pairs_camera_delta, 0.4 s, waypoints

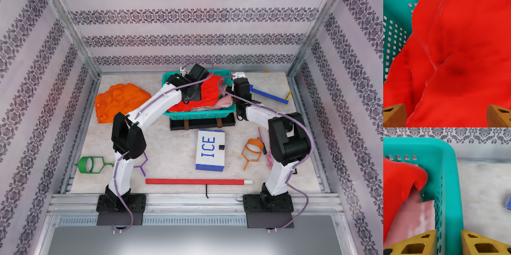R 198 -188 1024, -5 -50 86, 100 -4 4, 16. L -19 -150 946, -3 -11 99, 100 -2 3, 61. Camera 945, -2 -50 -87

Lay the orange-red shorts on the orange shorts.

R: position x=+0 y=+0 z=+0 rotation rx=+0.1 ry=-0.1 rz=+0.0 grip=-15 | L: position x=+3 y=-15 z=-9 rotation rx=+3.1 ry=+1.4 rz=-1.6 grip=-1
